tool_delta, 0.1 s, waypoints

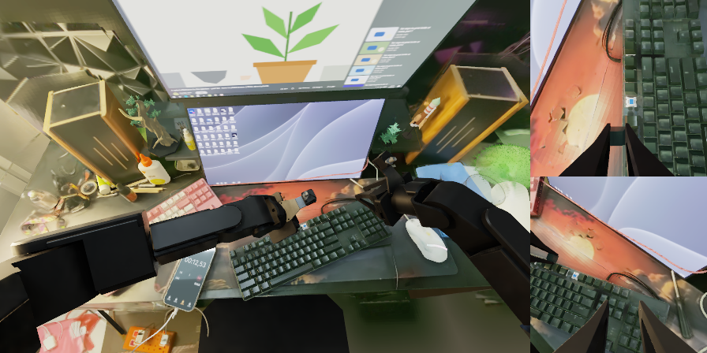R 227 492 246, -43 75 50, 75 0 66, 28. L 67 578 219, 52 81 27, 37 6 -93, 14. Base. Camera 655, -1 86 51, 100 1 0

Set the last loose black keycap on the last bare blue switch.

R500500501501501500501 L512513506500499500497 B500500500
